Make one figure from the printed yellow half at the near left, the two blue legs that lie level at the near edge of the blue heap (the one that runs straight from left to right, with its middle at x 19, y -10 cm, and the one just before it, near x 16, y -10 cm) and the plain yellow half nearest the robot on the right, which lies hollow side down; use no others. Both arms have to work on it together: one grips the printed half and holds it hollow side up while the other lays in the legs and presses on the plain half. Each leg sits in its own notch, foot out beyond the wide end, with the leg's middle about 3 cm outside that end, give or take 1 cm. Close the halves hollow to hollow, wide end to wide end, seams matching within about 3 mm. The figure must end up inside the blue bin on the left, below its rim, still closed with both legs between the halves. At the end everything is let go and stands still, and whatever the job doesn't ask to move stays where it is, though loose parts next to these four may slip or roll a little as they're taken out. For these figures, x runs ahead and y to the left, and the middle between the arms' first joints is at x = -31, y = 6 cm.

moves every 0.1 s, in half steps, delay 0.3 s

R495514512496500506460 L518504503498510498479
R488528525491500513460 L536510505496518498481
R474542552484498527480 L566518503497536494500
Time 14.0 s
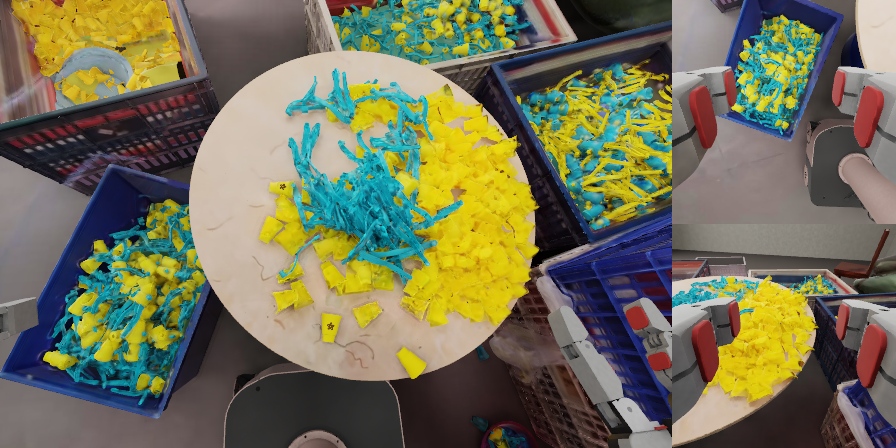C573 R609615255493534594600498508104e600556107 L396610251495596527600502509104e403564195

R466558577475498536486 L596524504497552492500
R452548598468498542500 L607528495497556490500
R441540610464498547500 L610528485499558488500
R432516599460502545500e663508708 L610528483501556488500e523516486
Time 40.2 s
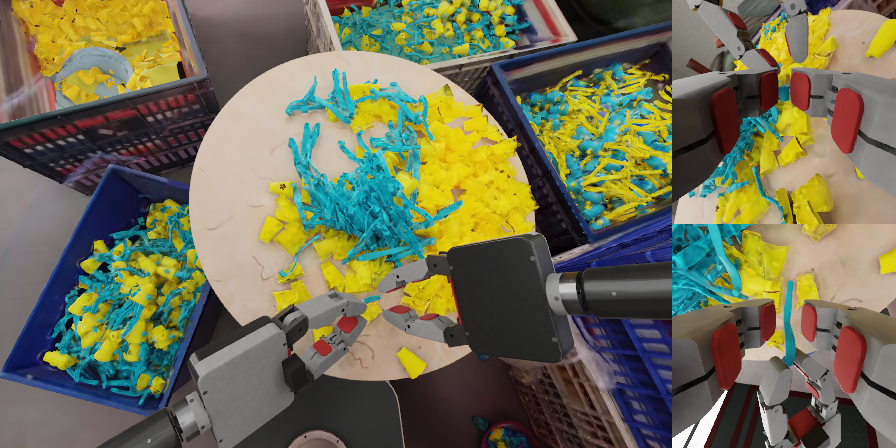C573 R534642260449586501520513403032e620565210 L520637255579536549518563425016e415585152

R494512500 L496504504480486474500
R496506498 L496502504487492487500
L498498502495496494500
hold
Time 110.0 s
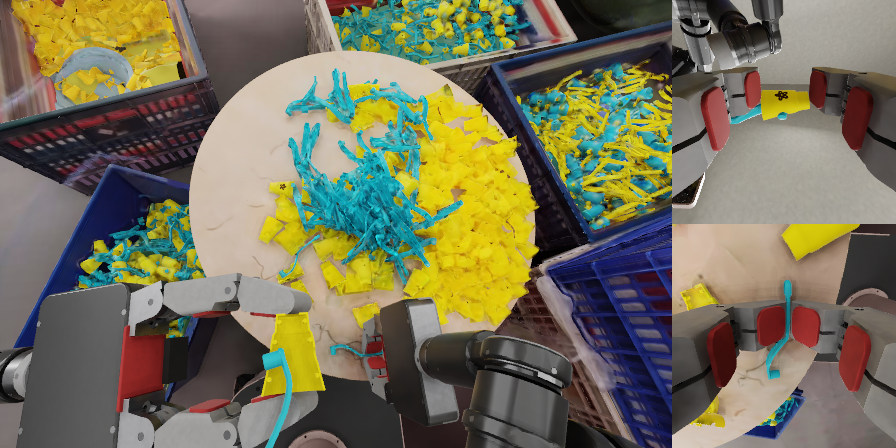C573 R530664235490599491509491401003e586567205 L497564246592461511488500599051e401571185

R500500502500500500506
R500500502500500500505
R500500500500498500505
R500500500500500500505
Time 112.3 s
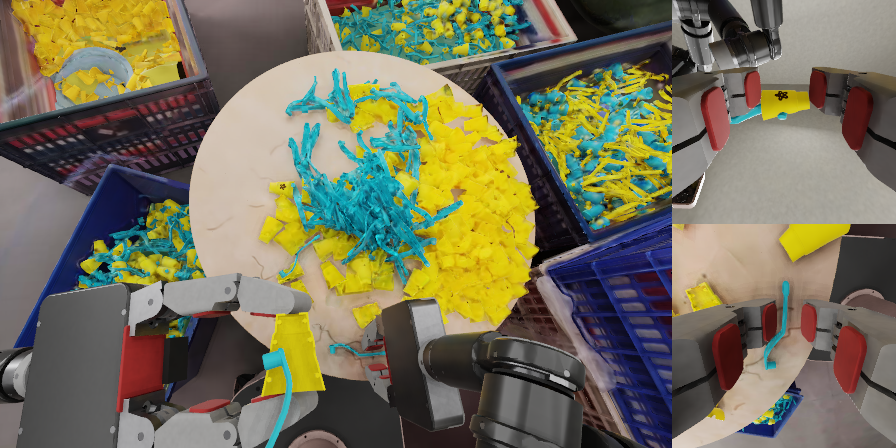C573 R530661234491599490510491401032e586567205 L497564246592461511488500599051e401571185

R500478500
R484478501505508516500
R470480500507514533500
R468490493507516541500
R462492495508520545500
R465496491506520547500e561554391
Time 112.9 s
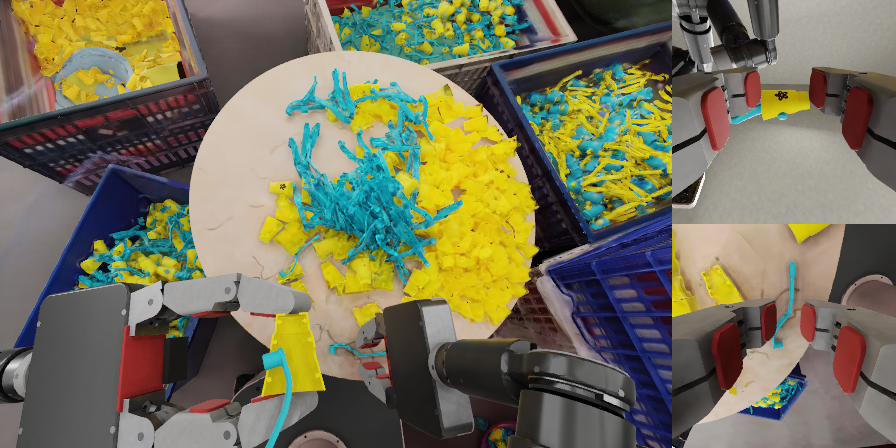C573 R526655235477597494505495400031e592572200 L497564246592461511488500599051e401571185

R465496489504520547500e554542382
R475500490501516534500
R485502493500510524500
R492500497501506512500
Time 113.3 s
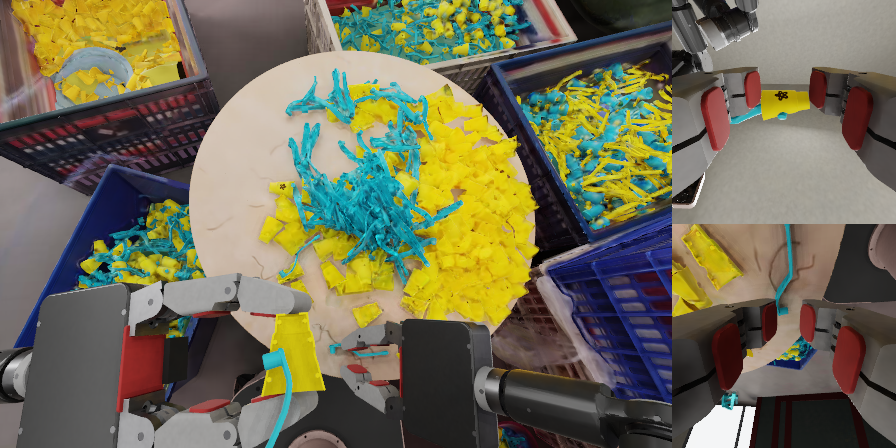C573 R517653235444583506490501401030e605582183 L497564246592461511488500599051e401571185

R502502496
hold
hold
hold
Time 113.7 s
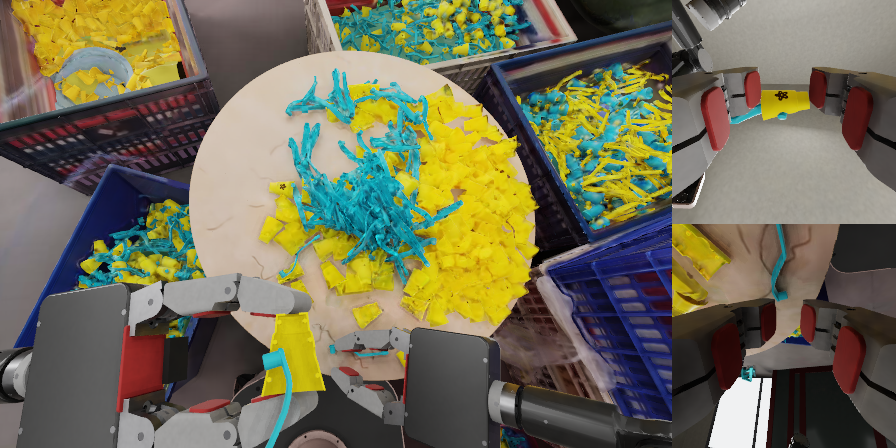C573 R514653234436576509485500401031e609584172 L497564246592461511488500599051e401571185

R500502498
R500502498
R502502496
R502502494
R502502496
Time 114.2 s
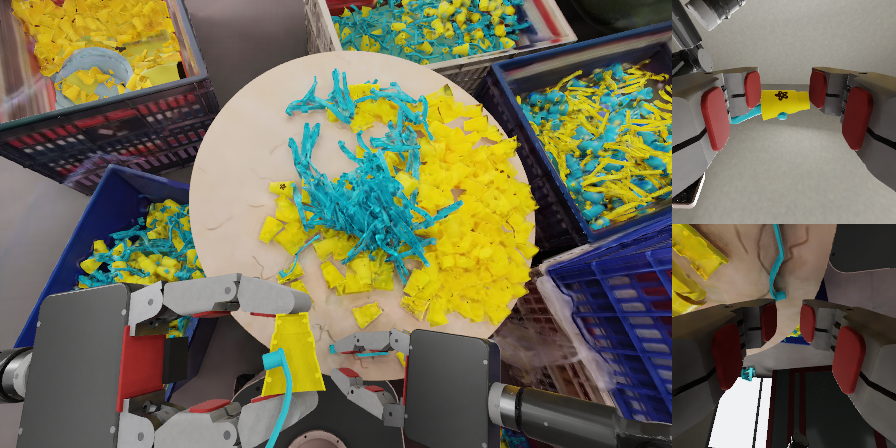C573 R514653234436576509485500401030e610585172 L497564246592461511488500599051e401571185

R502502496
R502502496
R500502496
R500502496
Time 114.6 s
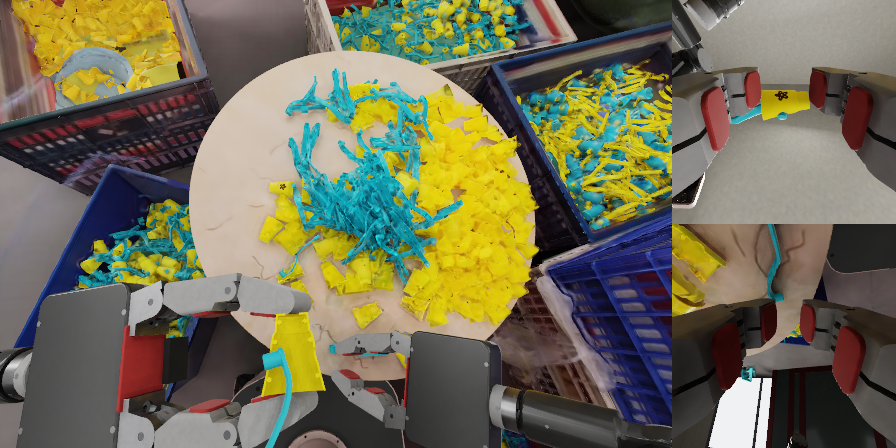C573 R515653233436576509485500401031e610585171 L497564246592461511488500599051e401571185

R502502496
R500502496
R500502496
R502502496
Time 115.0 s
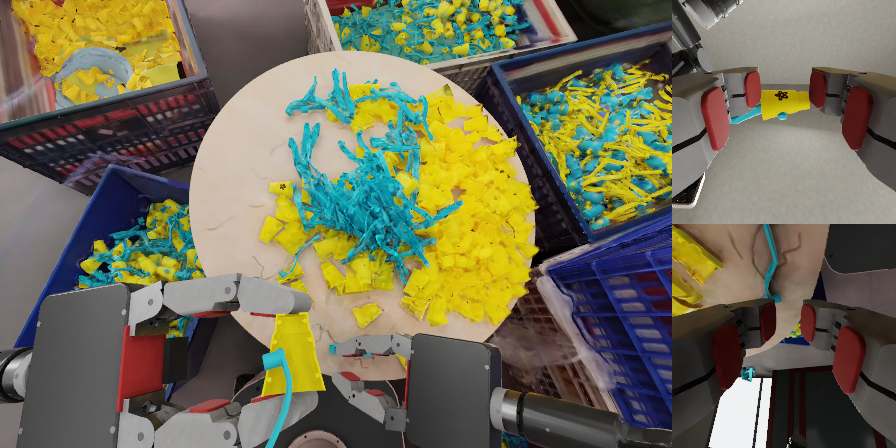C573 R515654232436576509485500401031e610585170 L497564246592461511488500599051e401571185

R502502496
R500504498
R500506500
R500504500
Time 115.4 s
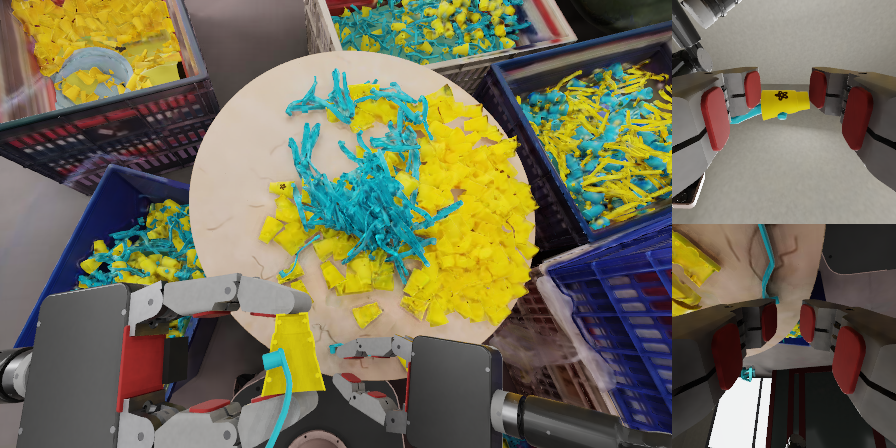C573 R516654231436576509485500401030e611585170 L497564246592461511488500599051e401571185

R500504500
R500506500
R500504500
R500504500
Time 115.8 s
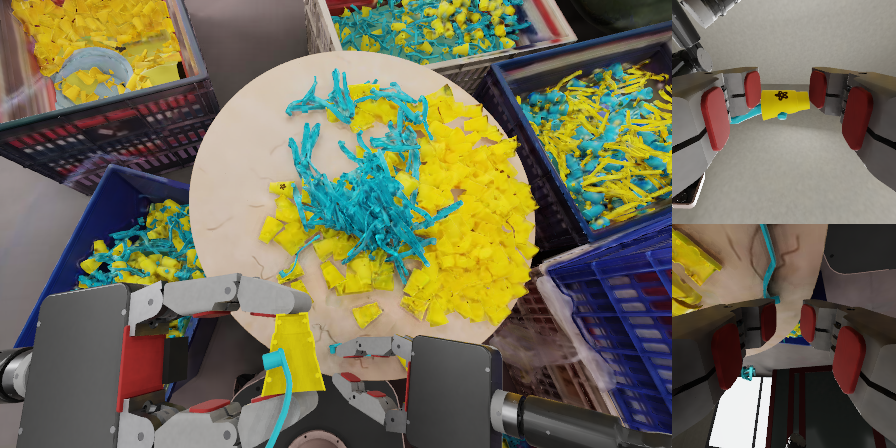C573 R515654232436576510485500401031e611585169 L497564246592461511488500599051e401571185

R500506502
R500506502
R502504500
R500504500
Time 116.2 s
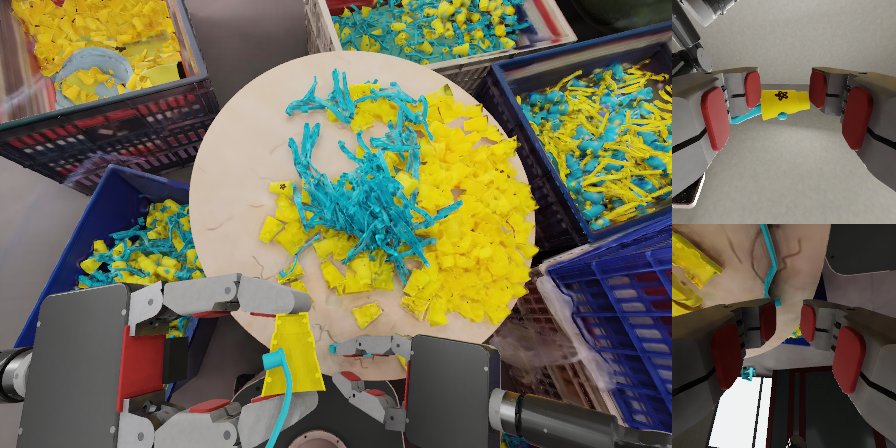C573 R515656232436576510485500401031e611585169 L497564246592461511488500599051e401571185

R500504502
hold
hold
hold
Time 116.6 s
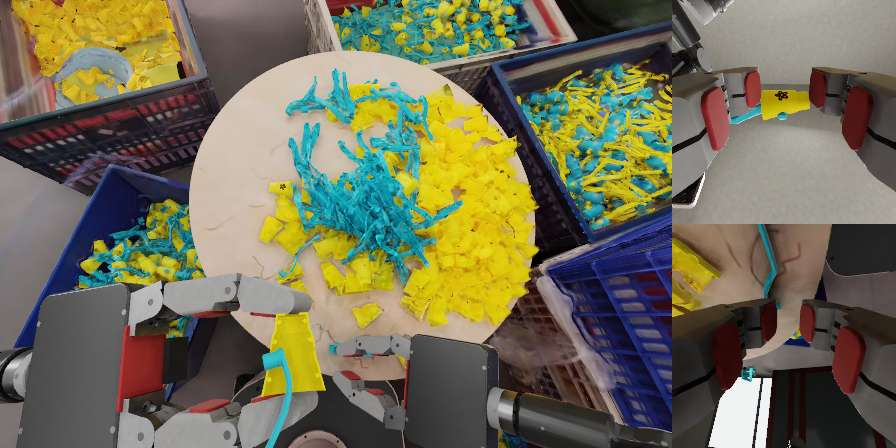C573 R516657232436576510485500401030e611585169 L497564246592461511488500599051e401571185

hold
R500504498
R502504498
R502504498
R500504500
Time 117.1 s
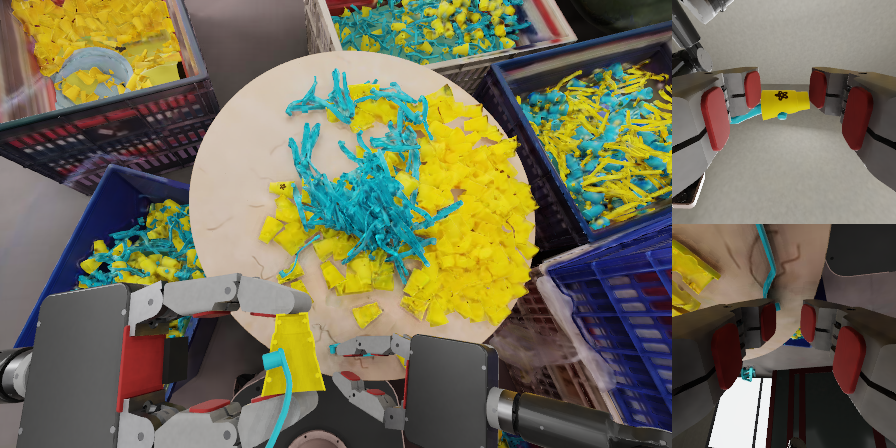C573 R515657232436576510485500401031e611585169 L497564246592461511488500599051e401571185

R500504500
R502506498
R502504498
hold
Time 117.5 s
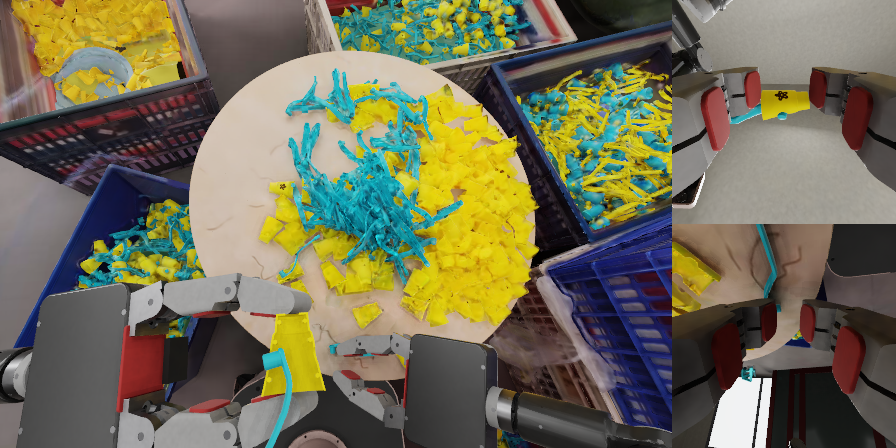C573 R516657232436576510485500401030e611585169 L497564246592461511488500599051e401571185

hold
hold
hold
hold
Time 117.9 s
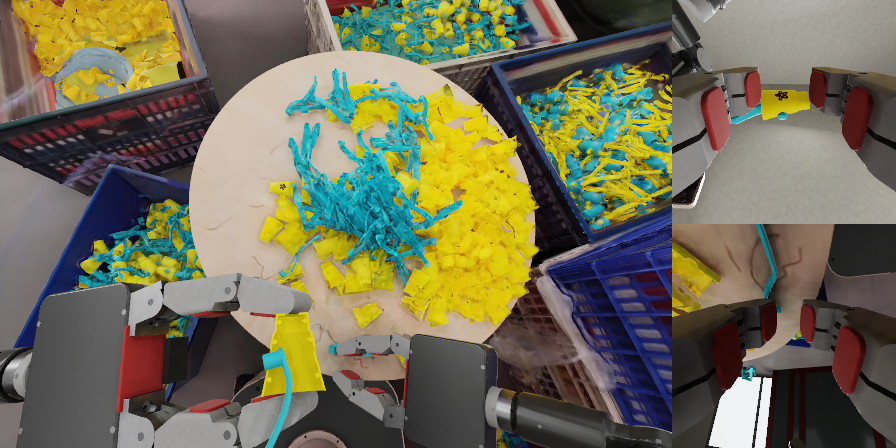C573 R516658232436576510485501401031e611585169 L497564246592461511488500599051e401571185

R500500504
R499500508
R500500506
R502500504
R501502506
R501502506
R502502504
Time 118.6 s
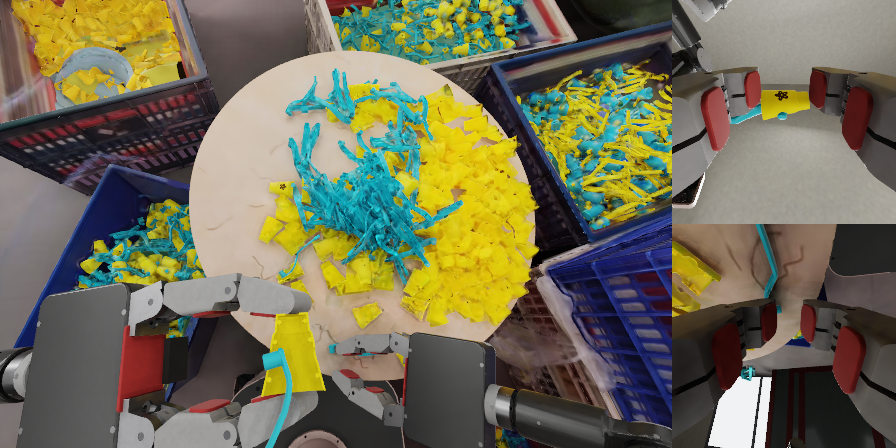C573 R515658233435576510486500401031e611585170 L497564246592461510488500599051e401571185

R502502504
R502502504
R502502504
R500502504
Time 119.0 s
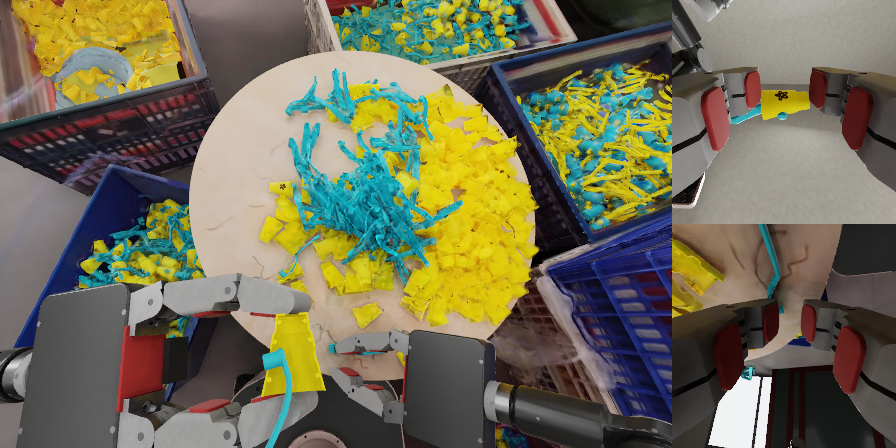C573 R515658234435575510486500401029e611585171 L497564246592461510488500599051e401571185

R502502504
R502502504
R502504504
R502504502
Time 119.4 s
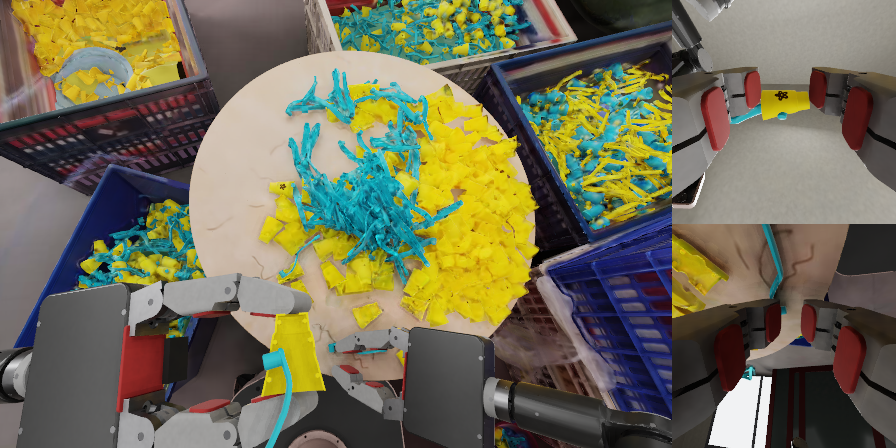C573 R515658235435575510486500401028e611584172 L497564246592461510488500599051e401571185

R500504502
R502506502
R504506504
hold
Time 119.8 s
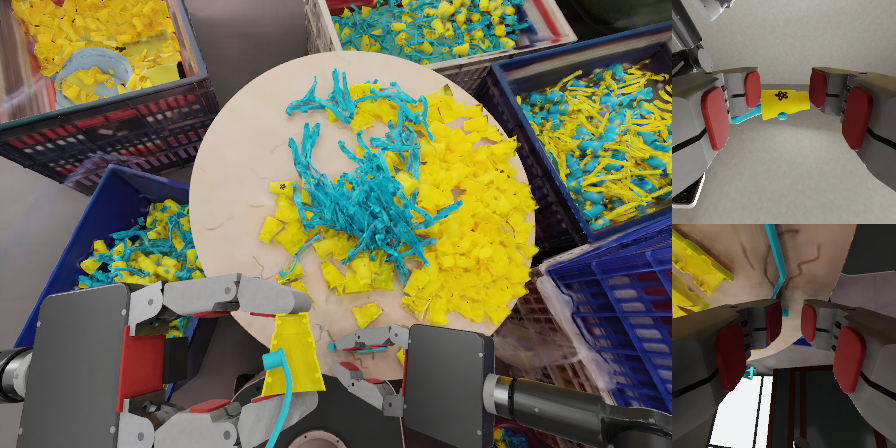C573 R515658236435575510486500401028e611584172 L497564246592461510488500599051e401571185

R506502502
hold
hold
hold
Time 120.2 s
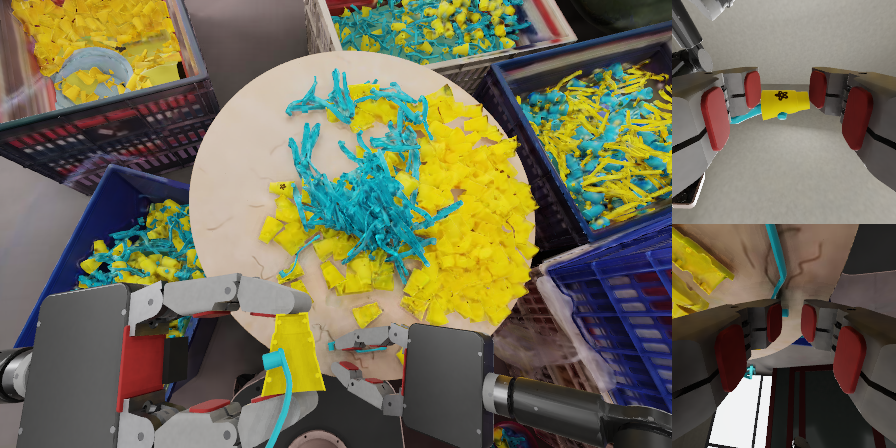C573 R515658236435575510486501401028e611584173 L497564246592461510488500599051e401571185

hold
R500500502
R500496504
R502496504
R502498504
R502500504
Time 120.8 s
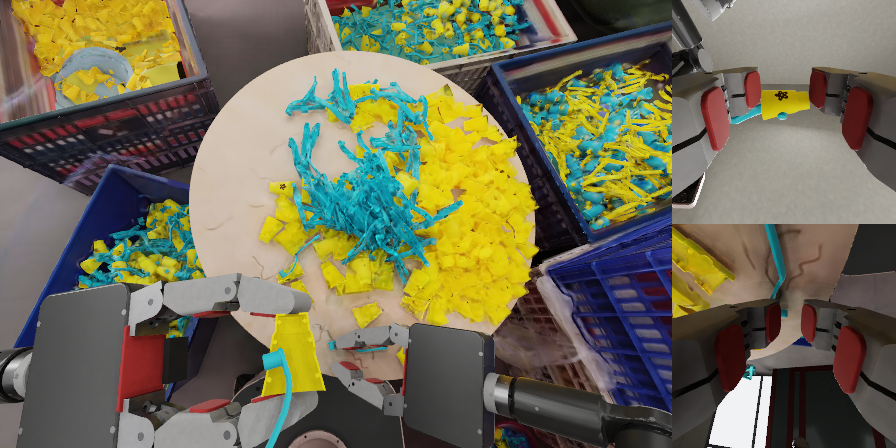C573 R516658236435575510486500401029e611584173 L497564246592461510488500599051e401571185

R502500504
R502500504
R502502504
hold
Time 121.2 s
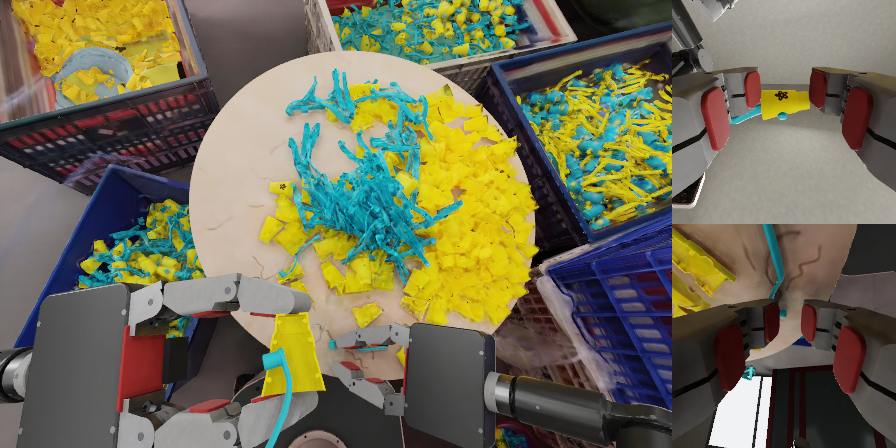C573 R516658236435575509486500401029e611584173 L497564246592461510488500599051e401571185

hold
hold
hold
R500500502494500501500
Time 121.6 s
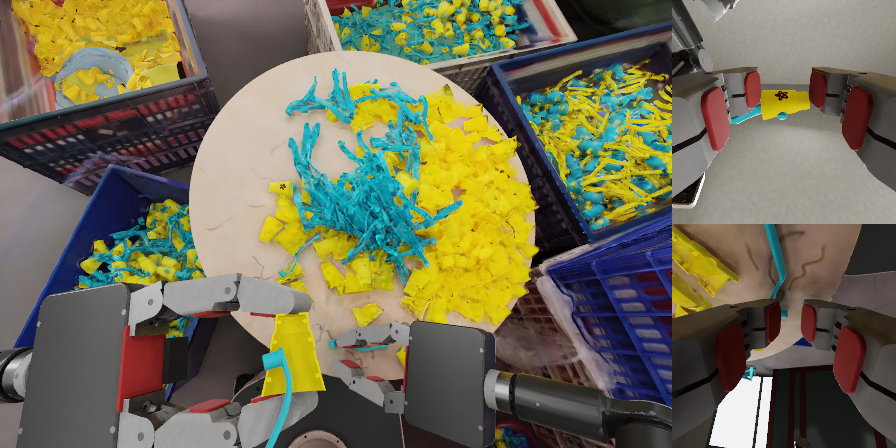C573 R516658237435575509486500401028e611584175 L497564246592461510488500599051e401571185

R502498504488500501500
R503498506486500501500
R501498506488500501500
R501498506488500501500
R501498506488500503500
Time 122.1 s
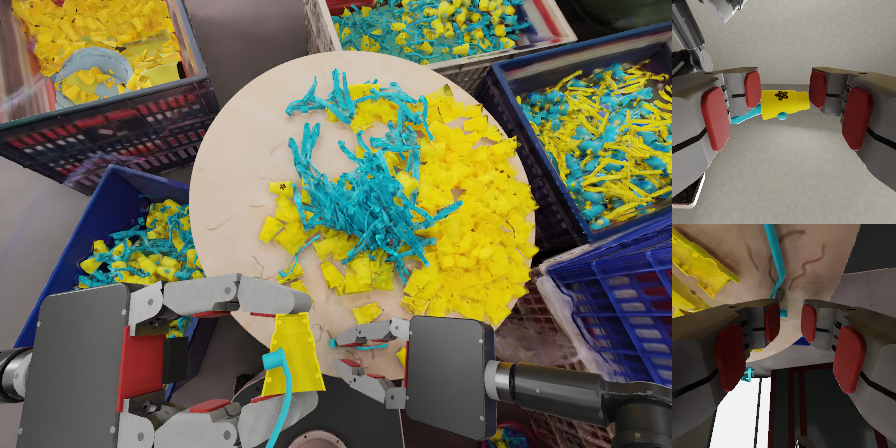C573 R516657237434575503486492401029e611583180 L497564246592461510488500599051e401571185

R501498506488500503500
R501498506486500501500
R501498508486500501500
R499498508488500503500
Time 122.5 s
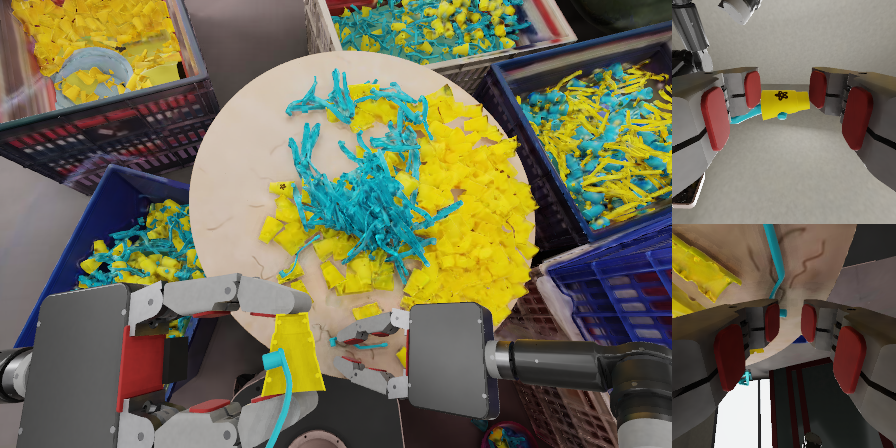C573 R516657238433574496487483402030e611580188 L497564246592461510488500599051e401571185

R501498506488500501500
R504500504488500501500
R501500506488500503500
R501498506486500501500
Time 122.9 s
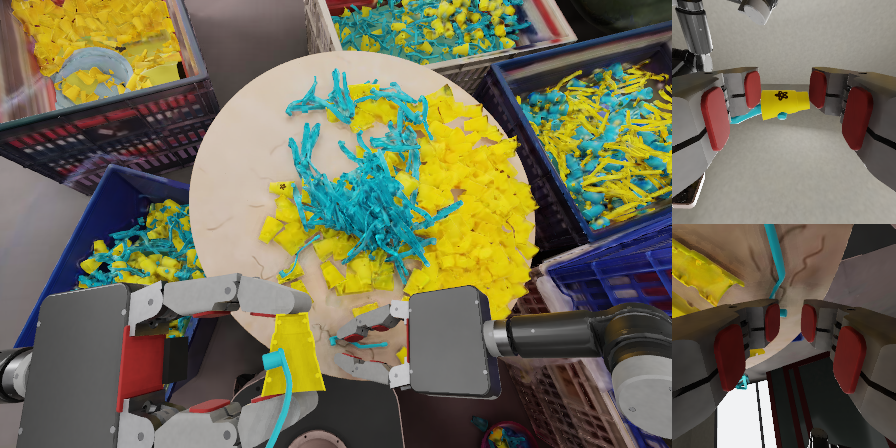C573 R516657239432572488487472405029e609576196 L497564246592461510488500599051e401571185

R500498504492502499500
hold
hold
hold
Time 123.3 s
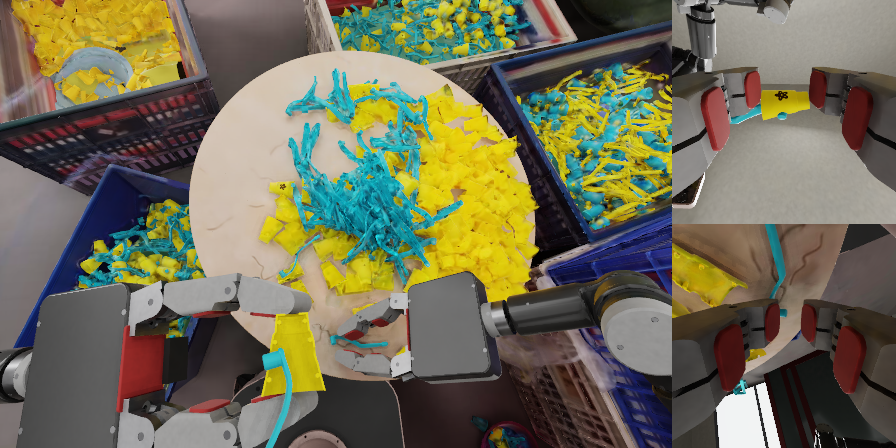C573 R516656241431571483487465407031e608572203 L497564246592461510488500599051e401571185

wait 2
R500500502496500502500
R502500504492500501500
R502500504494500500500
R500500504494500501500
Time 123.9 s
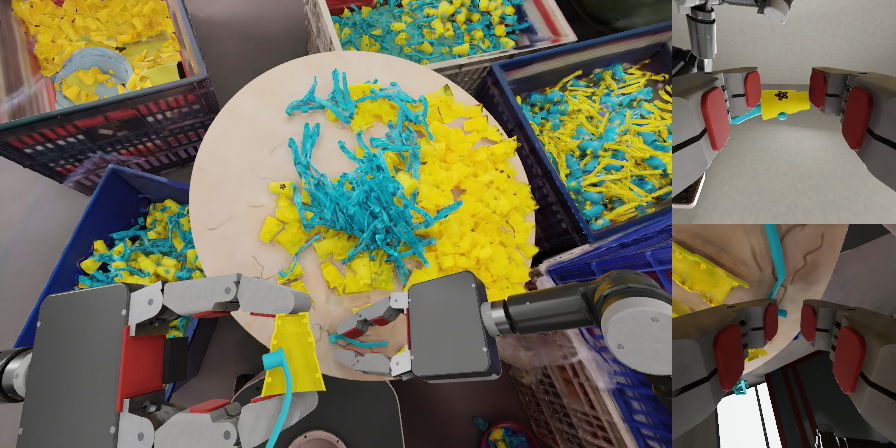C573 R516656241431570482487463408031e607571204 L497564246592461510488500599051e401571185

R500502504492500501500
R502500504494500501500
R500498506494500501500
R500502504492500499500
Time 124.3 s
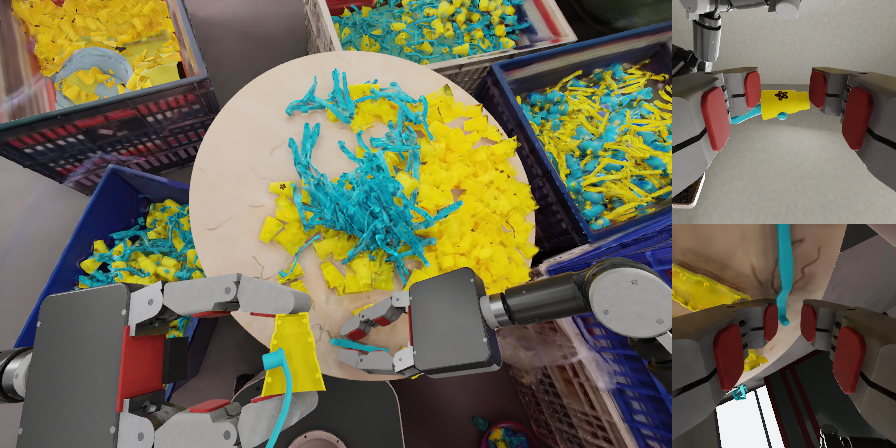C573 R518658240431569477487457410031e605565210 L497564246592461510488500599051e401571185

R500500504
R500500504
R500502504498500502500
hold
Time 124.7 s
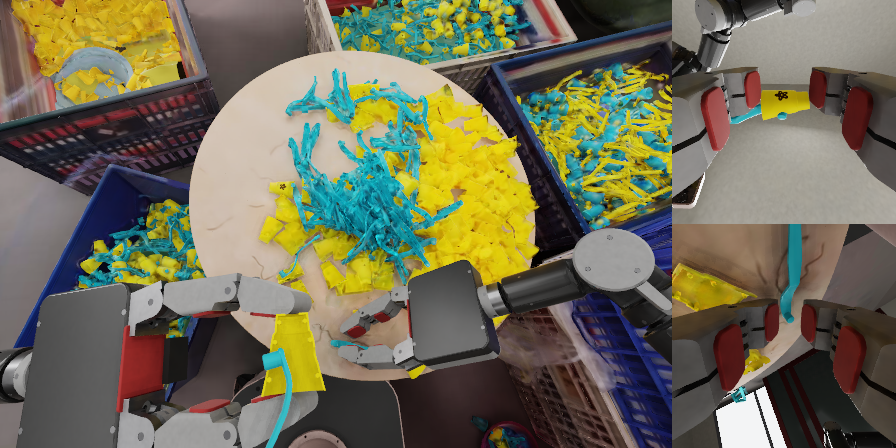C573 R518658242431568475487454412030e601557217 L497564246592461510488500599051e401571185

hold
hold
hold
hold
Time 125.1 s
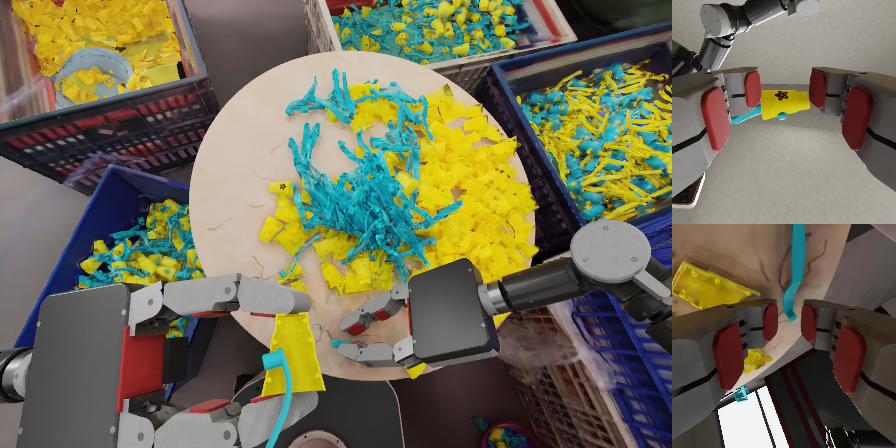C573 R518658242430567475487454412031e600555219 L497564246592461510488500599051e401571185

R500492498500500500500
R500482496
R502486498504498494496
R506490495509500489500
R511488487513498485500
R521494486520496472500
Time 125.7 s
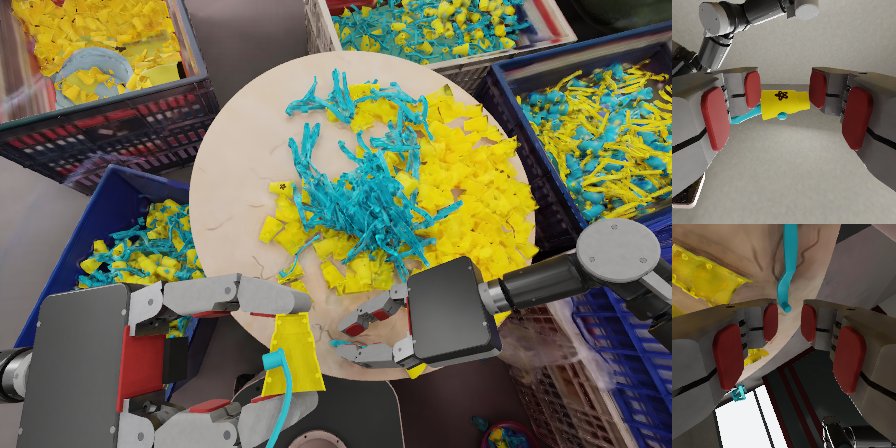C573 R517655242432568475487454412027e602559215 L497564246592461510488500599051e401571185

R527500486525494460500
R523500486526490458500
R523502488524490458500
R523500490524490458500
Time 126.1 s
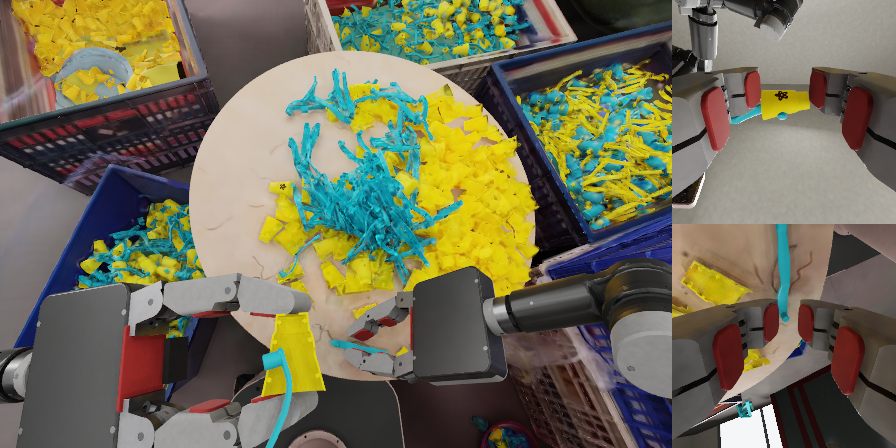C573 R523654240450585485480471407026e604570205 L497564246592461510488500599051e401571185

R523502488524490458500
R513500491517492469500e431498480
R506500495510496481500e444500475
R499500494503500492500
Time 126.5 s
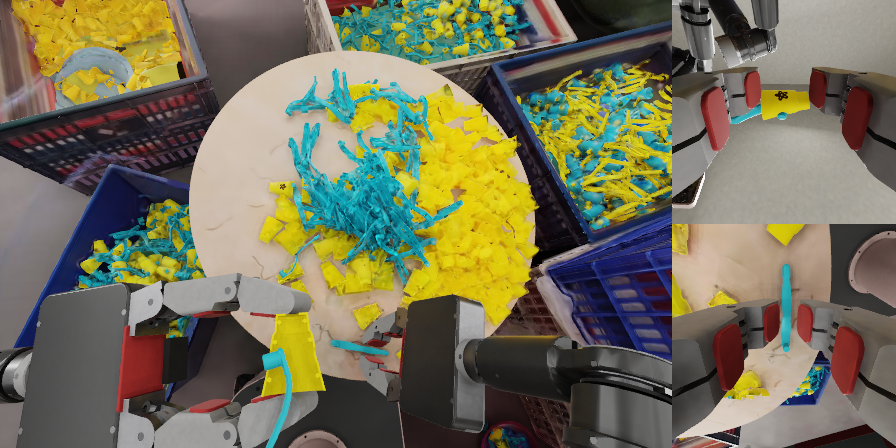C573 R529655237481598499480495402024e595571203 L497564246592461510488500599051e401571185

hold
hold
hold
hold
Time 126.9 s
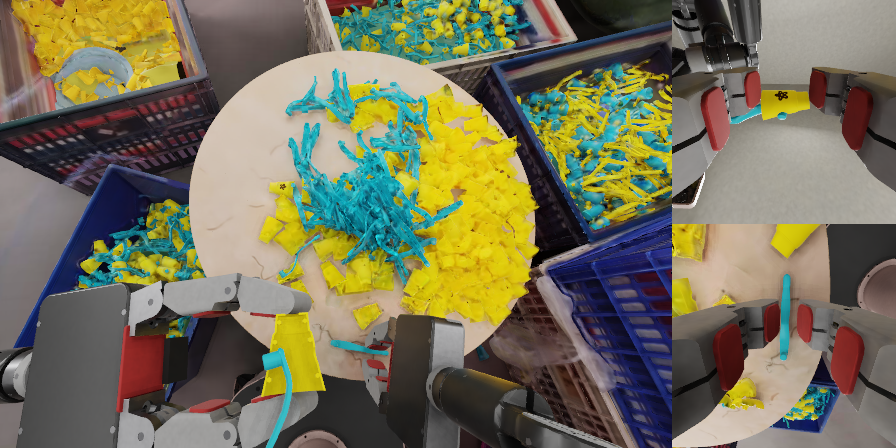C573 R530655236490599502482500402024e587571200 L497564246592461510488500599051e401571185

R500504502
R498510504
R496516506
R496520506498502500500
R498516506e483500489
R498510504e483502487
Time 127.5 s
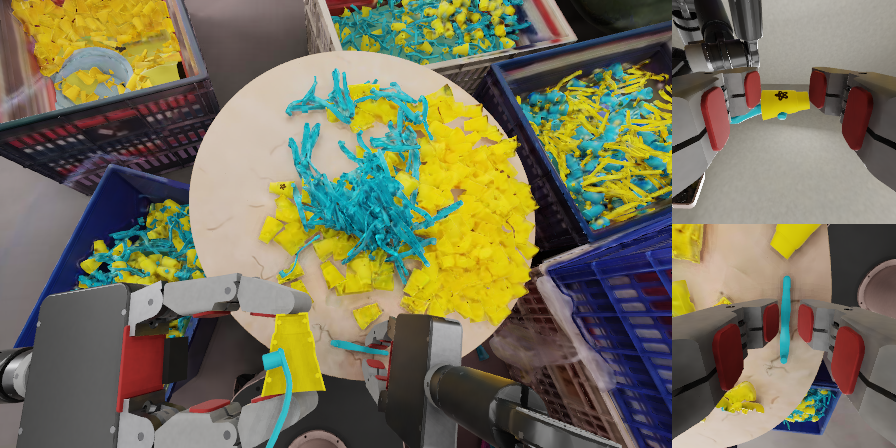C573 R529658236490600502481500402026e586571200 L497564246592461510488500599051e401571185

R496506498
hold
hold
hold
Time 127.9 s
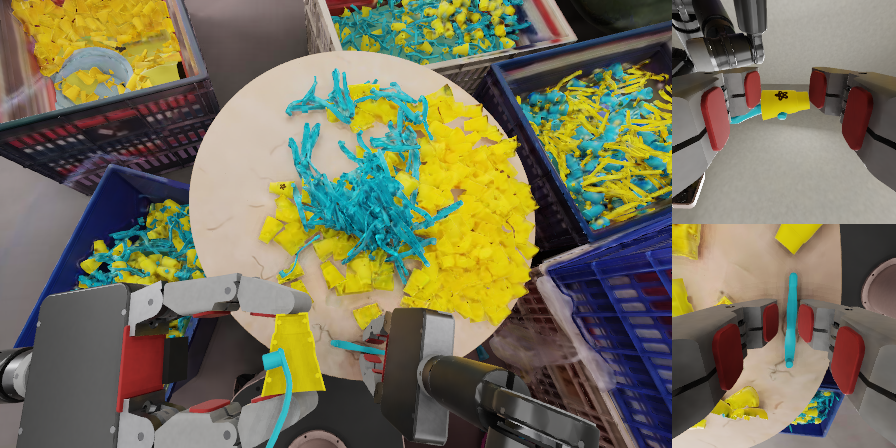C573 R529660238490600502481500402027e584571199 L497564246592461510488500599051e401571185

R498502498
R498502496
R500502496
R500502498
R500504498
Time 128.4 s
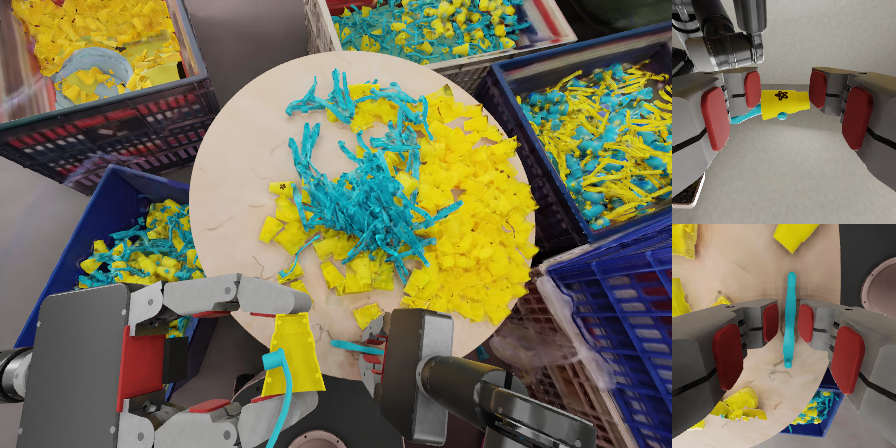C573 R529661237490600501481499402026e584571199 L497564246592461510488500599051e401571185

R498504500
R500504500
R500504498
R500504500
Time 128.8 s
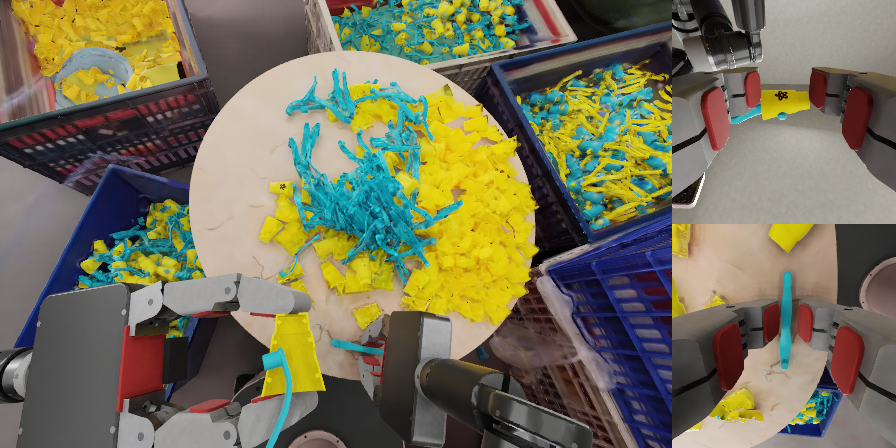C573 R528661237490599501481499402024e584571199 L497564246592461510488500599051e401571185

R500504500
R500504500e493502491
R500504500e493502491
R496504498
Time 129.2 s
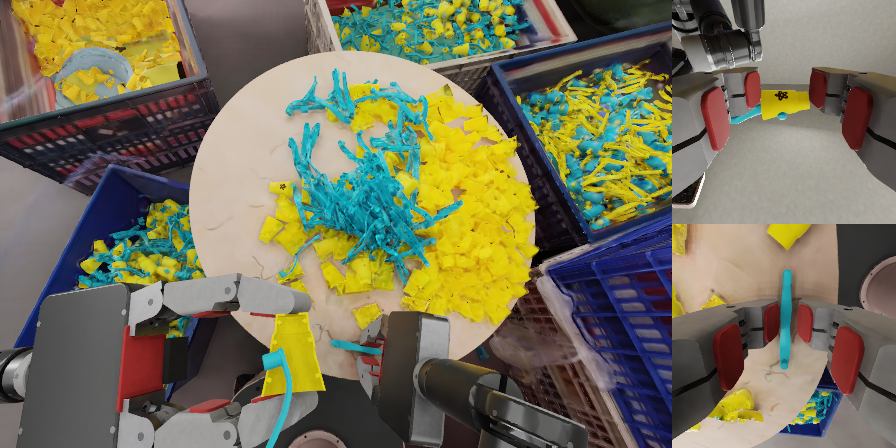C573 R528662237490599501481499402024e584571198 L497564246592461510488500599051e401571185

R498504500
R500504500
R500504500
R500500500
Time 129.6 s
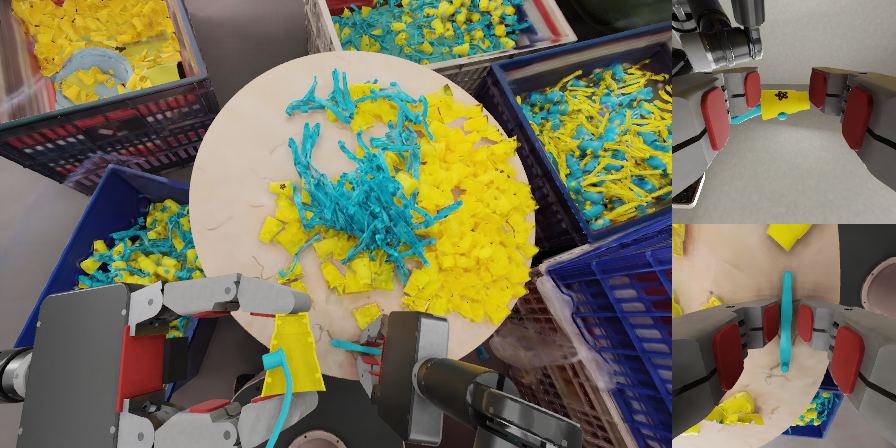C573 R528663237490599501481499402025e583572197 L497564246592461510488500599051e401571185

R500500500
R498498496
R500496498
hold
hold
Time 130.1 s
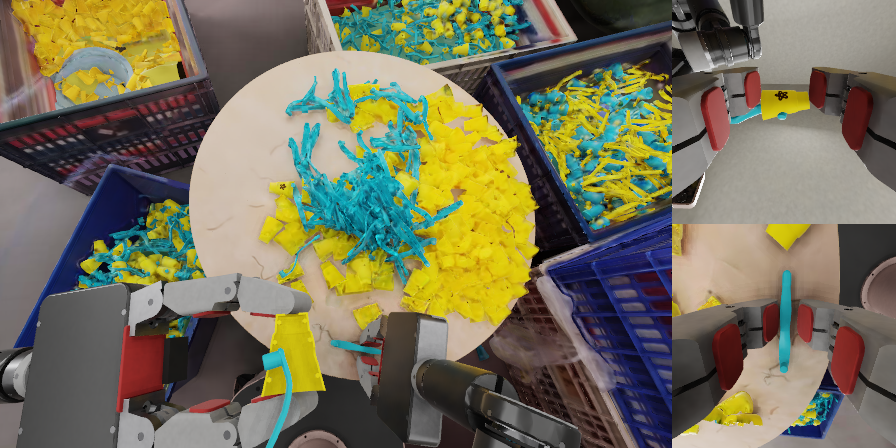C573 R528663236490600502481500402025e583572197 L497564246592461510488500599051e401571185

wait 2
R500500502498500496500
R500500502497500492500
R500500504497500490500
R500502504499500488500
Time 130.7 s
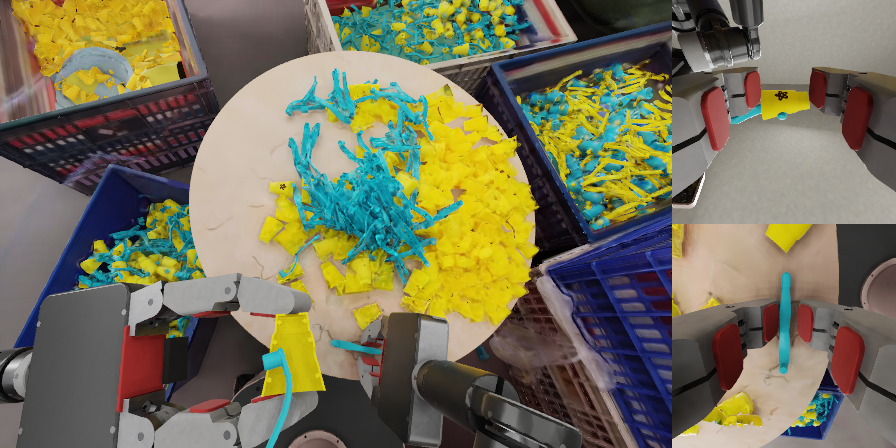C573 R528663236492600500481499402025e582571198 L497564246592461510488500599051e401571185

R500502502499500494500
hold
hold
hold
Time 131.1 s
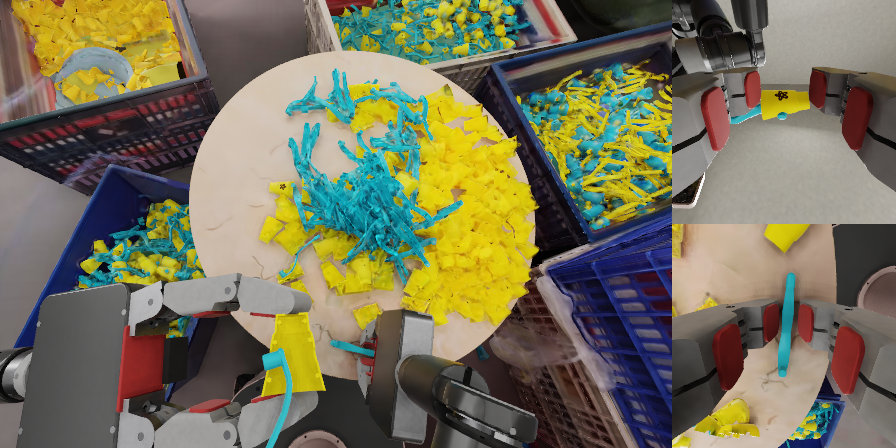C573 R528663236498600499481498402025e578567200 L497564246592461510488500599051e401571185

hold
hold
R500500500500500498493
R500498500500500498493
hold
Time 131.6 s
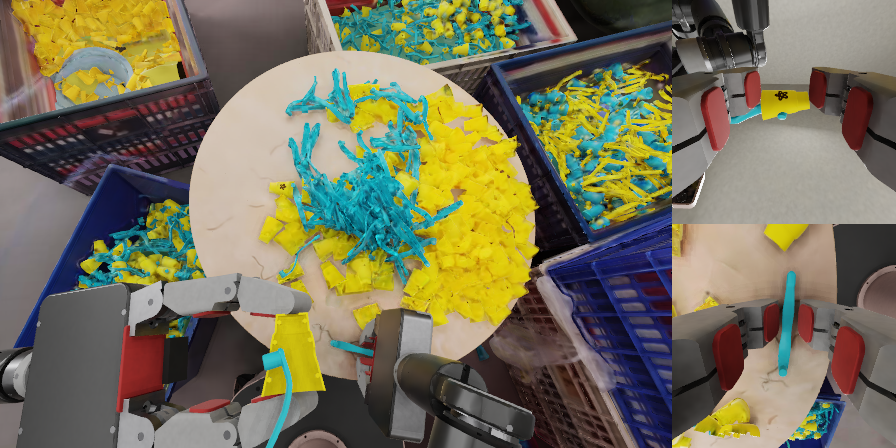C573 R528663236497600499480498402025e577567200 L497564246592461510488500599051e401571185

hold
hold
hold
hold
